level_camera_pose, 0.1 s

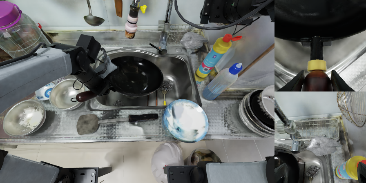R 243 245 399, 5 63 77, 100 0 -6, 85. L -137 486 268, 18 97 14, 77 -5 -63, 32. Camera 754, 0 88 47, 100 0 0
R561561350505563577600500494085 L466622317518597514577495437032

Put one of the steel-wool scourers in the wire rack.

R561561350505563577600500494084 L465619316519597513576494436000
